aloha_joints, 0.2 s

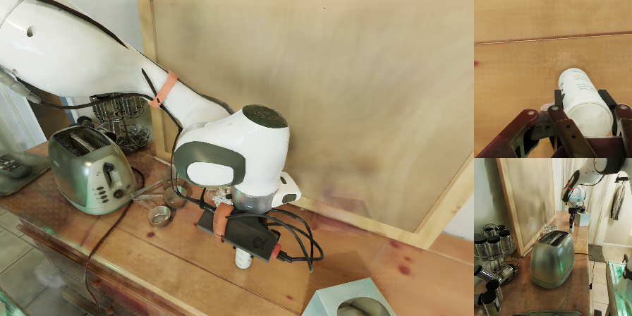R joints -15 25 -38 -110 20 129 -62, 401 -469 60, 0 0 -100, 0 100 0, 41. Camera 95 -571 544, 74 34 -58, 46 -89 6
[-0.258, 0.430, -0.658, -1.928, 0.347, 2.252, -1.086, 0.47]

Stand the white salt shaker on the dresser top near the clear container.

[-0.258, 0.430, -0.658, -1.928, 0.347, 2.252, -1.086, 0.69]
